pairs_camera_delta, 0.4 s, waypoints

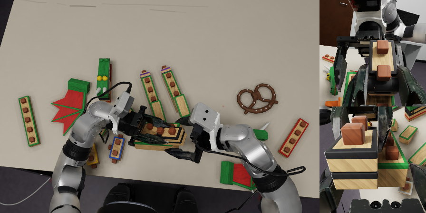R 35 72 746, -82 1 57, 35 -79 51, 77. L 15 64 709, 94 26 -20, -33 80 -50, 31. Camera 919, 0 -30 -95

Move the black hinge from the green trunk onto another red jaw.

R: position x=-4 y=+1 z=+2 rotation rx=-0.1 ry=-0.1 rz=-0.3 grip=-40 | L: position x=+0 y=+0 z=+0 grip=-31
